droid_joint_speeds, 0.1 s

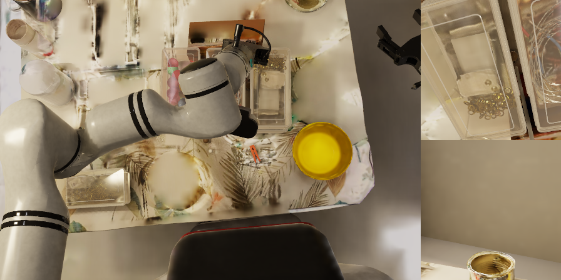R joints -10 120 -56 -105 -103 -61 118, 419 -321 212, 92 27 -29, 29 -96 1, 64. L joints -79 -105 128 79 138 76 -61, 442 -60 163, 51 -23 -83, 38 93 -2, 4. Camera 147 -17 866, 17 7 -98, -10 -99 -9

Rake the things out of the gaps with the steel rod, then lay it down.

[0.00, 0.00, 0.00, 0.00, 0.00, 0.00, 0.00, 0.00, 0.06, -0.08, 0.07, -0.02, 0.10, -0.05, -0.03, 1.00]
